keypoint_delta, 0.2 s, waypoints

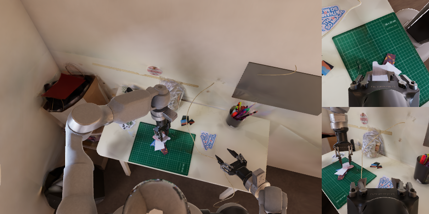R 284 1200 360, -44 49 75, 88 7 47, 63. L 28 1317 471, 11 96 -27, -65 -13 -74, 36. Camera 1362, 1 90 44, 100 -1 0

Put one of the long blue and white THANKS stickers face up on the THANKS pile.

R491514517482487481462491495 L482488498548495502527486486
